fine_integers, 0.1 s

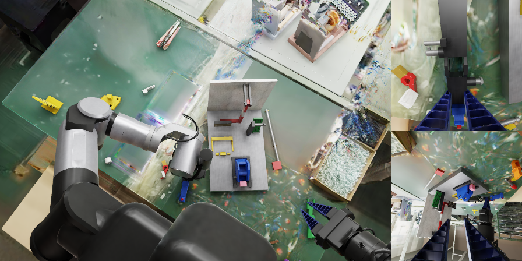R 319 -225 208, 25 65 -72, -96 23 -12, 27. L 234 133 26, -4 -1 -100, 34 -94 0, 22. Camera 118 25 1130, 24 15 -96, 53 -85 0
31878,-22469,20801,-15476,18658,4847,2719,23372,13266,2583,30869,5492,-714,2196

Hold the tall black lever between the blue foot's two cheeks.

31866,-22459,20799,-15466,18669,4851,2820,23154,13243,2281,30861,5458,-795,0
